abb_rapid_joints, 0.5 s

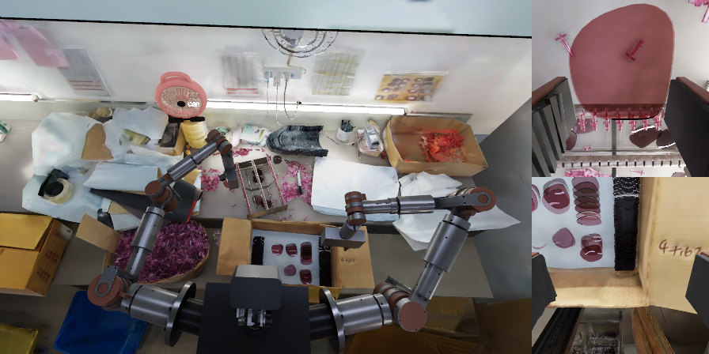R joints 30 52 -15 -122 112 79 94, 251 -305 335, 0 0 -100, -4 -100 0, 72. L joints 0 84 -13 -42 100 -96 24, 565 152 276, 3 0 -100, 95 31 3, 49. Camera -94 -12 1430, 52 0 -86, 4 -100 2
T_ROB_R: MoveAbsJ [29.5,51.6,-15.2,-122.4,111.7,79.3,93.7], vmax, fine, tool0;
T_ROB_R: g_MoveTo 71.9;
T_ROB_L: MoveAbsJ [0.5,83.8,-13.5,-42.0,100.2,-95.8,24.5], vmax, fine, tool0;
T_ROB_L: g_MoveTo 49.3;

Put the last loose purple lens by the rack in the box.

T_ROB_L: MoveAbsJ [-7.0,100.4,-5.4,-63.2,93.0,-92.7,52.4], vmax, fine, tool0;
T_ROB_L: g_MoveTo 46.4;
